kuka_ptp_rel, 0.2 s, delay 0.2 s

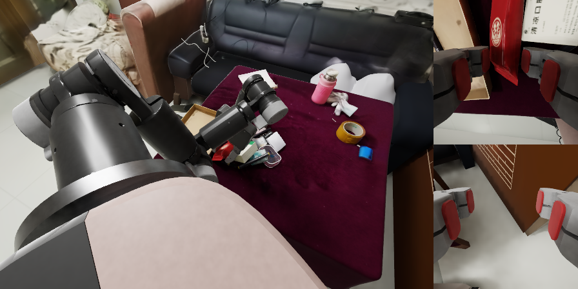R joints -108 91 -112 111 -28 -49 -154, 538 -418 40, 75 -1 -66, -1 -100 1, 106. L joints -110 -105 100 -95 26 122 -21, 339 493 42, -6 23 -97, 28 -93 -23, 58. Torso joints 118. Base. Head 58 52. Camera 42 66 776, 33 52 -79, 85 -53 0

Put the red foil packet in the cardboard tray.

L: PTP_REL {A1 0.07, A2 0.00, A3 0.00, A4 0.02, A5 0.00, A6 -0.05, A7 -0.02}
L: GRIP(57.5)
